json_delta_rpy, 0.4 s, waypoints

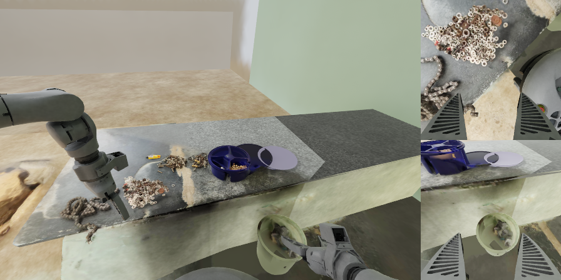R 352 -297 11, 71 1 -71, 1 -100 0, 119. L 420 374 91, 0 0 -100, -52 -85 -1, 119. Base. Camera 40 24 637, 84 0 -55, 0 -100 0

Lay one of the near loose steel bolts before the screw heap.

{"right": {"rotation": {"roll": -0.1, "pitch": 0.1, "yaw": 0.0}}, "left": {"position": {"x": 0.1, "y": 0.0, "z": 0.0}}, "base": {"forward": 19.1, "left": -0.9, "turn_left": -0.6}}
